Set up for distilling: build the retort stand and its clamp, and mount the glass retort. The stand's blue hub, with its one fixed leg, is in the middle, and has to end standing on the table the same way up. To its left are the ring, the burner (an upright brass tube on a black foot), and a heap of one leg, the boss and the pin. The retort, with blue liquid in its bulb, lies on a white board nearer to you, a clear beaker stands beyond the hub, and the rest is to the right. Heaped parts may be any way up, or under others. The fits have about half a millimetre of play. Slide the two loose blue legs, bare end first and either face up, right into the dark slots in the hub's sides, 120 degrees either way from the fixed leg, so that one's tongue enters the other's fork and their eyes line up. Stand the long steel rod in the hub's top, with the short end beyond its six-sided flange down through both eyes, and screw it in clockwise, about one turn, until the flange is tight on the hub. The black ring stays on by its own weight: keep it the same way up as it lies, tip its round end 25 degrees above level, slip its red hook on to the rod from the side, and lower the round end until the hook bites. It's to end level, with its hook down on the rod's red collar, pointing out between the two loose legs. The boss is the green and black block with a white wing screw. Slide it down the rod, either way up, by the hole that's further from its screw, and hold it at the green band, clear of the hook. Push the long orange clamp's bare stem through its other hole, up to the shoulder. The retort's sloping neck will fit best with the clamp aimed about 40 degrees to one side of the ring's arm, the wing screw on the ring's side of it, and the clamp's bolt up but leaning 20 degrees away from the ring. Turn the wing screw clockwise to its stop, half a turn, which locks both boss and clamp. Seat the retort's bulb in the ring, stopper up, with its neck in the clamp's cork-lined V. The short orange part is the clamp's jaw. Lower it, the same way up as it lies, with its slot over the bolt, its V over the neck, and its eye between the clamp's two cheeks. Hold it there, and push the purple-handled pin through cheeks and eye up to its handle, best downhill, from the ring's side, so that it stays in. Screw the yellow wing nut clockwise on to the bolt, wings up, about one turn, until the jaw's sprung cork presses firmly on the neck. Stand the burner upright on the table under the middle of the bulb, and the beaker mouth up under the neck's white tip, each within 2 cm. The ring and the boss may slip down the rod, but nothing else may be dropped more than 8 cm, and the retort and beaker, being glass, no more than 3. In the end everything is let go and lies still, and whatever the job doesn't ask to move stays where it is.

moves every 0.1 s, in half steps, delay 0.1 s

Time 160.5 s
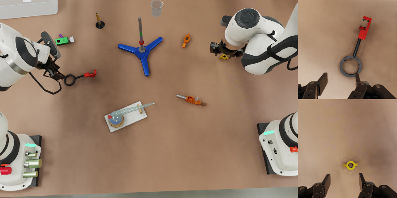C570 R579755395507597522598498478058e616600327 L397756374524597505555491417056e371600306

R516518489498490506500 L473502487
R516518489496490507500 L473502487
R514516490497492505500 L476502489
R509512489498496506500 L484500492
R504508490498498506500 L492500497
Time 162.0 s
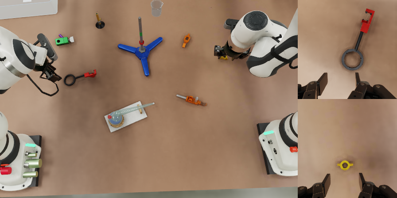C570 R583758394503598521599500484058e616601329 L393756372521598506556493418056e372600304

hold
hold
hold
hold
hold
hold
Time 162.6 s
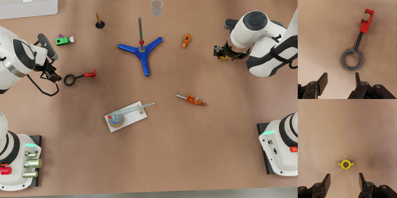C570 R582758394503598521599501484058e616601329 L394756372521597506556493418056e372600305

hold
hold
R503508514 L507508504500500500473
R506518525 L514514509500500500473
R507524538 L523522512500500500477
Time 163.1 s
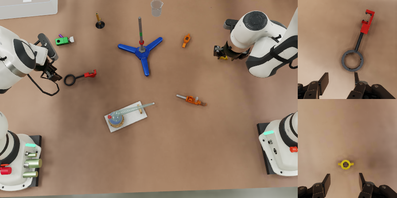C570 R582758394503598521599501484058e616601329 L394756373522597506556493418052e371600305

R506530551 L527526513500498500486
R502536546 L532530513
R498540537 L534530514
R497542527 L530534509
R498540522 L523534505
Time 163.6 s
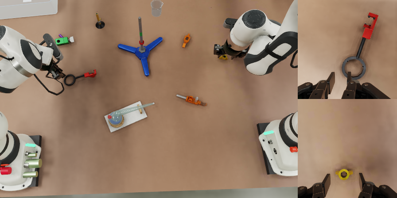C570 R584763398503598520599500484058e612604335 L397761376521597507556494418028e369602315

R497530519 L516528501
R495522518 L513524499
R494514517 L510522499
R494508517 L509520501
R493506515 L506518502
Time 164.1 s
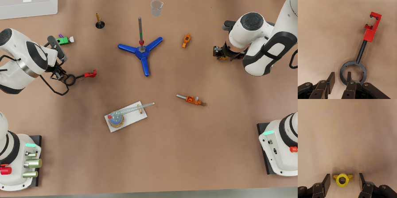C570 R584768399503598519599500484058e608607340 L399766376521597506557493418028e367606323

R494504513 L506518502
R494502513 L503516502
R494500513 L503510502
R494500513 L502506501
R494500513
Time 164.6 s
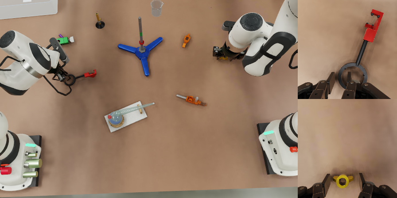C570 R584769399503598519599500484058e608607340 L400768376521597506557493418028e366608328

R495500511
R497502508
R498502503
hold
hold
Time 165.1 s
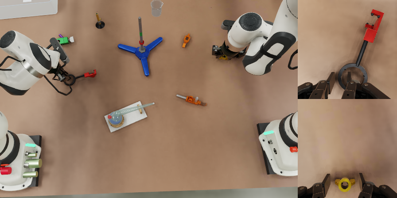C570 R584769401503598521599500484058e607608341 L400769376521597506557493418028e365608329

R500498500500500500460 L500500500500500500472
R500498500500500500460 L500500500500500500472
R501498498500500500460 L500500500500500500475
R501498498500500500460 L500500500500500500486
R501498498500500500463 L500500500500500500491
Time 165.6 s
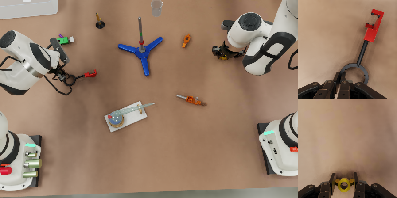C570 R584769401503598521599500484038e607608341 L400769376521597506557493418009e365608329

R501498498500500500463 L500500500500500500491
R501498498500500500463 L500500500500500500491
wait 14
R501486498 L500480500
R500474500 L500460500
R501476498493512493490 L512434500492498490491
R504480498485526486490 L523412498486498481491
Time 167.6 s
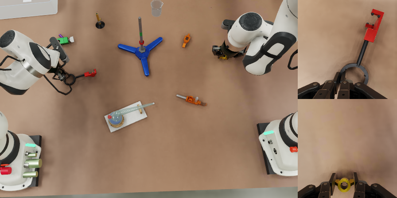C570 R583768401503598521599500483038e607607340 L401767377522597506557492418009e366607327

R504486498478532486490 L535400496480498480491
R498490503476530489490 L545394496477500481491
R497494505477528492490 L548400495476500482491
R497500505474526496490 L552406493473498487491
R496502502472524499490 L553412491469498492491
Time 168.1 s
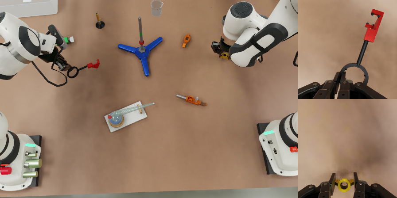C570 R585766400513599508593490465038e610606338 L410752379536593496554476419009e369601312

R493504503471524501490 L555414492467500496491
R491508504471524505490 L556414493465500499491
R487512501469524508490 L555416495463500505491
R485514502467522510490 L554416494463500510491
R483516501467522515490 L555420495465498518491
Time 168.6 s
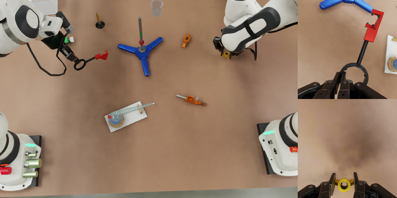C570 R586764399513599491587485452038e611606340 L422738379539590480552460424009e370600307

R479516503468522517490 L560424495466498523491
R477516502468520520490 L561432494468498527491
R476516501468522525490 L569444496471498534491
R473514502467522529490 L573452501473496539491
R473514502473518528490 L558466501476496537491
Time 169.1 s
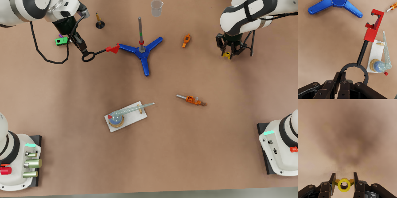C570 R587764399504597476581483444038e613608345 L433725380530589467556455430009e371601309

R473512504472520532490 L563476505480492542491
R470510502472522537490 L566484509484490547491
R469510504478516531490 L546492506489492540491
R470510507477516535490 L554496508494490543491
R465508506476520542490 L556502512496488547491
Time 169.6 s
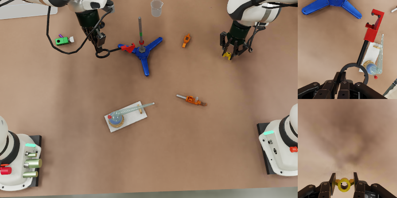C570 R587765398484591462575486435038e618611351 L448720380510591460567464435009e373606322

R463506505477522547490 L566504516502486553491
R467506510479522548490 L577508521504486553491
R469506511485518542490 L564512522506488546491
R468508513487514539490 L554514527509486546491
R463508514490512534490 L539512532510484544491
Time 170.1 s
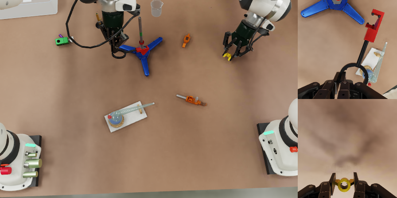C570 R586765397463582456569493428038e623615356 L462720380492592462576480438009e381613333

R463508514492512531490 L531508534514484542491
R464512515494508525490 L522504536519484545491
R467514515495506518490 L516502534522484547491
R467512515498504515490 L507498530519486541491
R467508515498504515490 L497496531517488530491
